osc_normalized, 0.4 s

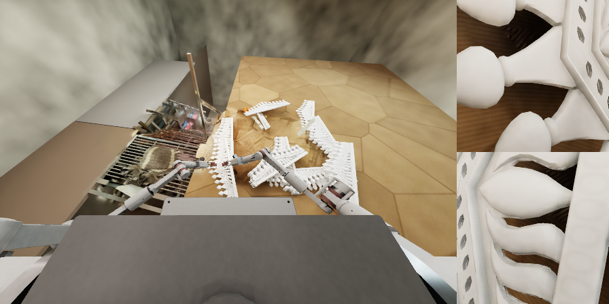R 585 9 144, 30 53 -79, 31 -84 -44, 78. L 579 125 141, 43 -43 -80, -9 -90 43, 78. Base. Camera 114 -1 955, 59 0 -81, 0 -100 0

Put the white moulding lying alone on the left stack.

[0.000, 0.000, 0.000, 0.000, 0.000, 0.000, -0.95, 0.000, 0.000, 0.000, 0.000, 0.000, 0.000, -1.00, 0.115, 0.051, -0.002]
